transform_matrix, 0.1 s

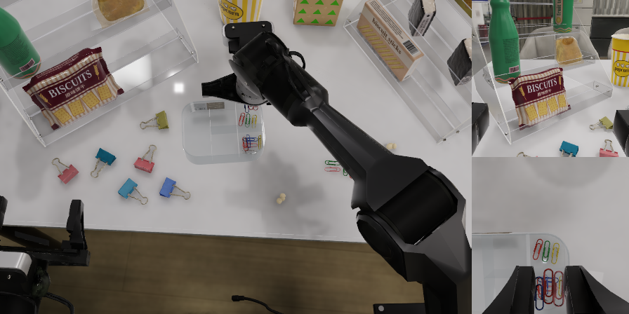R 404 -6 111, 29 3 -96, 11 -99 0, 19. L 180 289 178, 100 -1 -3, -1 -100 -6, 90. Camera 7 6 850, 36 1 -93, 4 -100 0
right matrix: 0.950 0.105 0.293 0.404 0.100 -0.994 0.032 -0.006 0.294 -0.002 -0.956 0.111; gripper: 0.019
left matrix: 0.034 -0.015 0.999 0.180 -0.062 -0.998 -0.012 0.289 0.998 -0.061 -0.035 0.178; gripper: 0.090

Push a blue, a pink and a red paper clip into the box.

right matrix: 0.939 0.111 0.326 0.411 0.108 -0.994 0.027 -0.004 0.327 0.009 -0.945 0.125; gripper: 0.017
left matrix: 0.034 -0.015 0.999 0.180 -0.061 -0.998 -0.013 0.289 0.998 -0.060 -0.034 0.178
